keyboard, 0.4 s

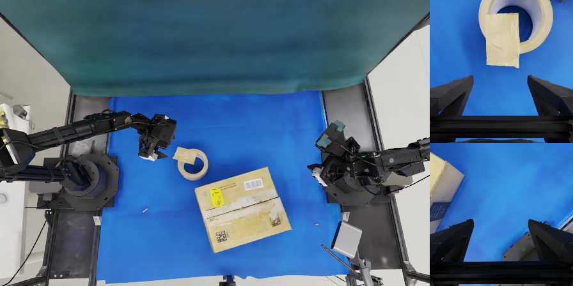R 309 803 175, -31 91 27, 67 1 74, 64. L -159 901 243, 47 87 -16, -30 -1 -95, 64. Camera 1006, 0 96 27, 100 0 0

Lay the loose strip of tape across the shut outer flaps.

-
